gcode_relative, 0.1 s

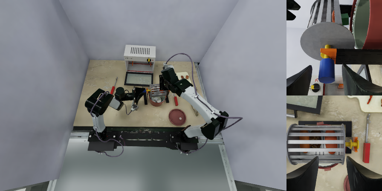R 317 -139 247, 70 8 -71, 12 -99 0, 43. L 316 3 158, 11 -99 -1, -1 1 -100, 48. Camera -156 20 979, 47 -1 -88, 1 -100 2

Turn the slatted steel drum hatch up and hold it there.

T1 G91 G1 X0.0 Y0.0 Z0.0 A0.0 B0.0 C0.0 S44.3
T2 G91 G1 X0.0 Y0.0 Z0.0 A0.0 B0.0 C0.0 S48.5
